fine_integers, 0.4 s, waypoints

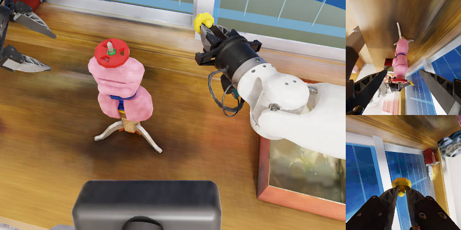R 509 -90 342, 88 44 -15, -41 89 19, 17. L 426 238 358, 8 -68 -73, 99 11 1, 82. Camera 0 -25 854, 49 2 -87, 2 -100 -1
50884,-9038,34176,-2320,17320,4871,1653,42612,23775,35848,16675,18593,-6520,8183

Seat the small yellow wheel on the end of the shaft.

49618,-2187,37982,-7692,15924,5904,0,42609,23785,35837,16673,18598,-6520,8240
